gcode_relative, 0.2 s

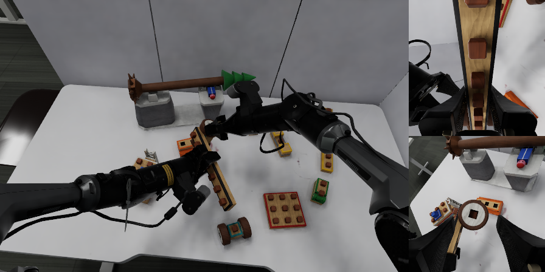R 401 -4 189, 28 70 -66, 62 -66 -44, 64. L 316 7 157, 59 -66 -46, -23 41 -88, 31. Camera 13 -10 697, 57 6 -82, 11 -99 0

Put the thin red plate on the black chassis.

T1 G91 G1 X-16.1 Y-21.7 Z-5.1 A-2.3 B-1.6 C1.0 S65.0
T2 G91 G1 X1.1 Y1.6 Z-0.8 A0.0 B0.0 C0.0 S0.0
